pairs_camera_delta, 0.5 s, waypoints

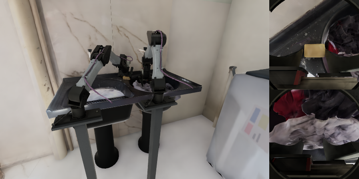R 104 -23 1067, -3 84 55, 98 -7 16, 69. L -79 -120 1188, 23 25 94, 95 12 -27, 87. Camera 384, 0 -92 -40

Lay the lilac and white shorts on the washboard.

R: position x=+2 y=+19 z=-7 rotation rx=-2.9 ry=+0.3 rz=-0.4 grip=+1 | L: position x=+4 y=+6 z=+3 rotation rx=-0.2 ry=-0.4 rz=-0.5 grip=+1
